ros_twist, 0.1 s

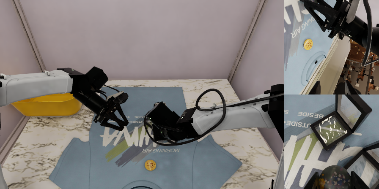R 305 -85 63, 64 12 -76, 18 -98 0, 42. L 239 64 176, -37 -78 -50, -18 -47 86, 35. Camera -156 3 642, 77 -1 -64, -1 -100 1

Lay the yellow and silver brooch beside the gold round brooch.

right_twist: {linear: {x: -0.079, y: -0.024, z: 0.023}, angular: {x: 0.06, y: -0.22, z: 0.63}}
right_gripper: {position: 0.037}
left_twist: {linear: {x: -0.001, y: -0.067, z: 0.004}, angular: {x: 0.00, y: 0.00, z: 0.00}}
left_gripper: {position: 0.036}
